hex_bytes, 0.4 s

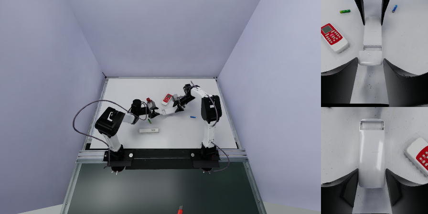R 125 899 528, -78 58 -23, -29 0 96, 50. L -11 865 489, 94 20 29, 29 3 -96, 48. Camera 957, 1 85 52, 100 -1 0

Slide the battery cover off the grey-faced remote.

73280689780A80681CEE679C6E87AE8008008008C3
